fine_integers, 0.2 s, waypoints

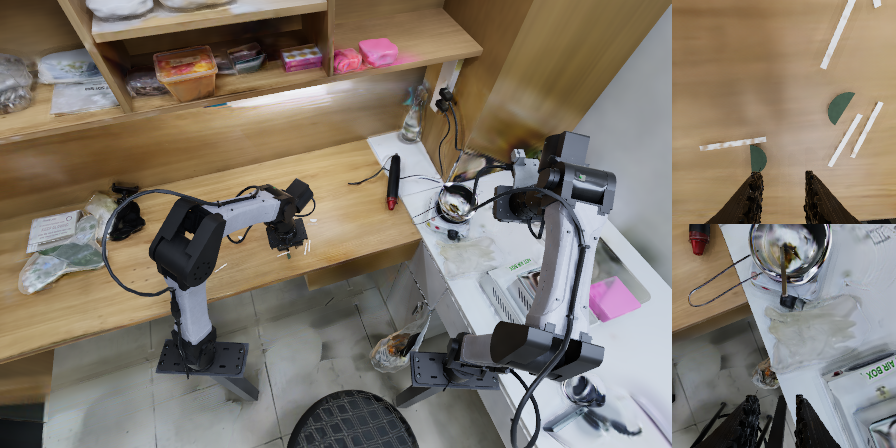R 270 -355 322, 47 1 -89, -2 -100 -3, 20. L 311 125 44, 9 -5 -99, 33 -94 8, 23. Camera -176 -2 917, 55 0 -84, 4 -100 3
27050,-35466,32164,-30304,406,-7472,1999,31136,12547,4445,30303,5124,1287,2320

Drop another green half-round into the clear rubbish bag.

26991,-35410,32145,-30356,294,-7367,1990,30717,12704,4103,30499,5181,884,2286
